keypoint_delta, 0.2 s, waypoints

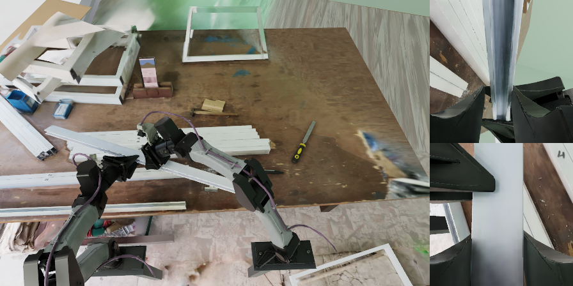R -245 830 430, -82 57 4, 29 36 89, 43. L -300 818 436, 31 36 88, 8 -93 35, 28. Camera 978, 1 85 53, 100 -1 0

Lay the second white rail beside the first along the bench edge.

R501498499512515539487484463 L500500500498524491503473510
